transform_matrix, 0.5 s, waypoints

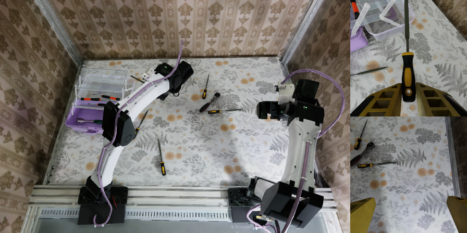R 281 -370 226, 57 -1 -82, 0 -100 1, 93. L 427 89 162, 47 44 -77, 81 -57 17, 15. Camera -150 -38 954, 48 5 -87, 2 -100 -5
right matrix: 0.825 0.000 0.565 0.281 0.004 -1.000 -0.005 -0.370 0.565 0.007 -0.825 0.226; gripper: 0.093
left matrix: 0.359 0.806 0.470 0.427 0.697 -0.567 0.439 0.089 0.620 0.170 -0.766 0.162; gripper: 0.015

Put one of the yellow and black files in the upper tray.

right matrix: 0.825 0.001 0.565 0.281 0.005 -1.000 -0.006 -0.370 0.565 0.007 -0.825 0.226
left matrix: 0.109 0.908 0.405 0.451 0.770 -0.335 0.543 0.187 0.629 0.252 -0.736 0.195; gripper: 0.000
